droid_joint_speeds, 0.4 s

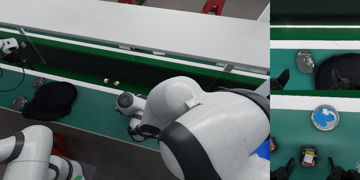R joints 47 24 -5 -132 -43 165 81, 411 78 29, 31 0 -95, 5 -100 2, 72. L joints -69 -52 105 -106 48 127 21, 473 787 192, 29 0 -96, 0 -100 0, 89. Camera 13 -42 869, 56 15 -81, 26 -97 0

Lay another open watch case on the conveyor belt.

[-0.04, 0.01, 0.04, 0.01, -0.04, -0.01, 0.03, 0.19, 0.00, 0.00, 0.00, 0.00, 0.00, 0.00, 0.00, 0.00]
